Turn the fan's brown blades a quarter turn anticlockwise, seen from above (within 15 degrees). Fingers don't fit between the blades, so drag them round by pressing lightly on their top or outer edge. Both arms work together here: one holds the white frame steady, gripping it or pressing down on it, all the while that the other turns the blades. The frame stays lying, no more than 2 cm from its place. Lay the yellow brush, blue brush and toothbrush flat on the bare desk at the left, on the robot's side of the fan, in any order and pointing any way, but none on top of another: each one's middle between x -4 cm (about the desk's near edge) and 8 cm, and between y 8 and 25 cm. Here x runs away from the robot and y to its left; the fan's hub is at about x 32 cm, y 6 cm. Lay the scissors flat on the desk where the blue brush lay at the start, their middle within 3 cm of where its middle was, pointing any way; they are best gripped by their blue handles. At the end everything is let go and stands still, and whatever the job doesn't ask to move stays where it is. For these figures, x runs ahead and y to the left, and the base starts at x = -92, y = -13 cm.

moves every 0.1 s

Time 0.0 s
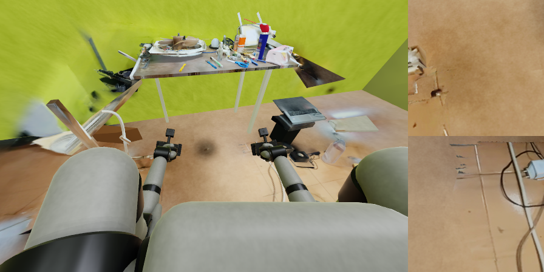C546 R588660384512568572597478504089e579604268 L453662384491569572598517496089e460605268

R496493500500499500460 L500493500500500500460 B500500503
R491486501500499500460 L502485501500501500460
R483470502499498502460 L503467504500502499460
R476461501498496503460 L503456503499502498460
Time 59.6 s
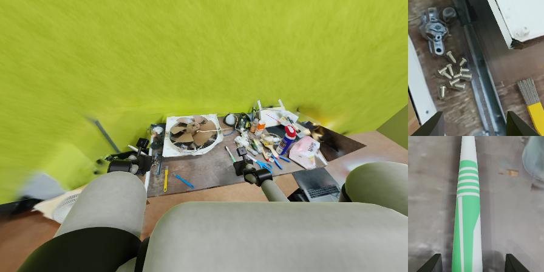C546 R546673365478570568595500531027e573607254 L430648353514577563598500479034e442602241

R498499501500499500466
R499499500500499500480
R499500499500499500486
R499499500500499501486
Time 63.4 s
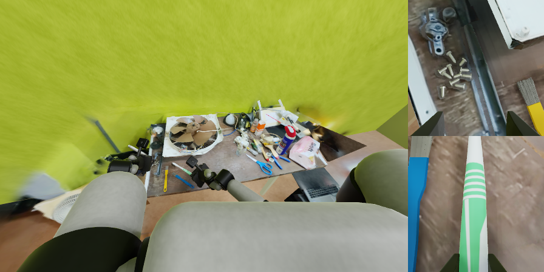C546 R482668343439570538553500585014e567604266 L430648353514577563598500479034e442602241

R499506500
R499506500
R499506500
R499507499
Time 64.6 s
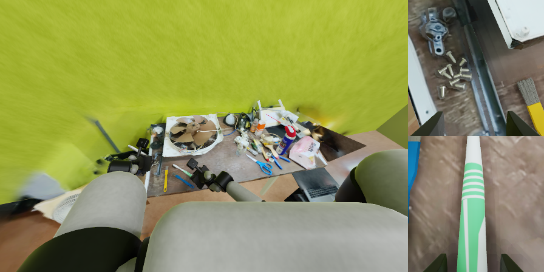C546 R482673344440570538554501584029e565604266 L430648353514577563598500479034e442602241

hold
R499498500
hold
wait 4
R505487497
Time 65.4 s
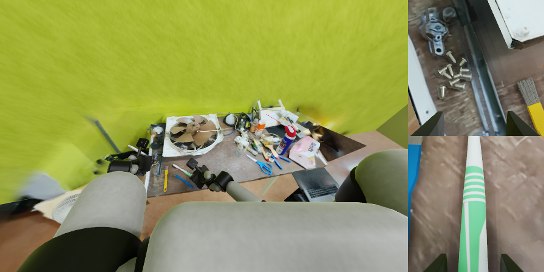C546 R482671343439569538554501584029e566604266 L430648353514577563598500479034e442602241

R509475495
R521476499499501499517
R533486502498502497517
R536492501498502496510
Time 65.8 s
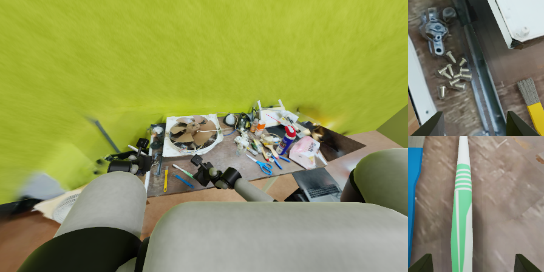C546 R490663343440570539555501584045e574602264 L430648353514577563598500479034e442602241

R538495505498502496500
R537498506497502497500
R539500507496502496500
R524500504498501497500
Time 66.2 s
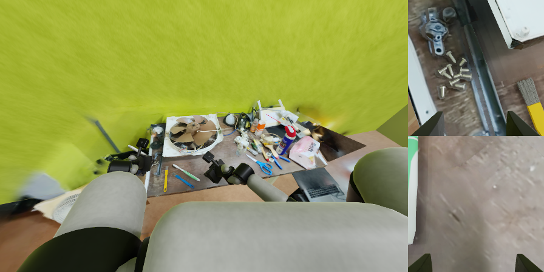C546 R504662346445574538558500582045e582599264 L430648353514577563598500479034e442602241

R523498504498501498500
R530498505497502498500
R539498507497502497500
R526500504498501497500e515489504
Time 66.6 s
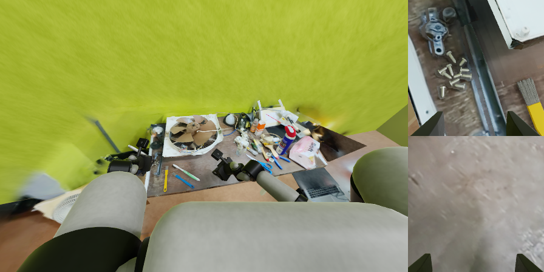C546 R514662348447576538559501580045e587597264 L430648353514577563598500479034e442602241

R523499503498501498500e513489504
R530498506498502497500
R539500506497502496500
R525498505498501497500
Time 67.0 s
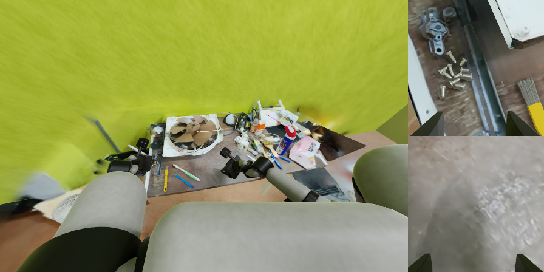C546 R527662350452579537562501579045e593593265 L430648353514577563598500479034e442602241

R522498504498501498500
R529498504497502498500
R538498506497503497500
R526498505498502497500
